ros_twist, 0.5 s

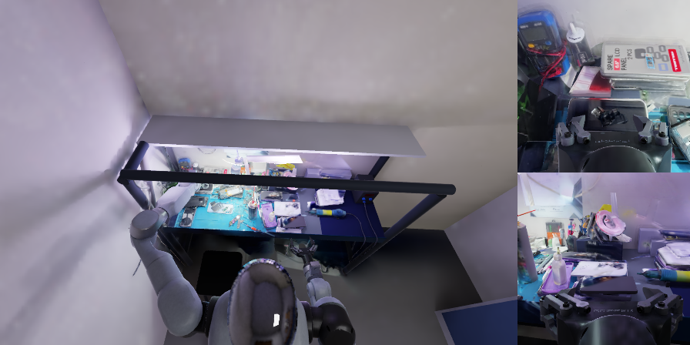R 416 -219 109, 95 14 -29, 15 -99 0, 102. L 755 415 79, 58 6 -81, 4 -100 -4, 76. Camera -64 15 1239, 64 1 -77, 4 -100 2

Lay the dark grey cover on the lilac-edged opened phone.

right_twist: {linear: {x: 0.000, y: 0.000, z: 0.000}, angular: {x: 0.00, y: 0.00, z: 0.00}}
right_gripper: {position: 0.102}
left_twist: {linear: {x: -0.045, y: 0.004, z: -0.007}, angular: {x: 0.12, y: 0.03, z: -0.70}}
left_gripper: {position: 0.076}
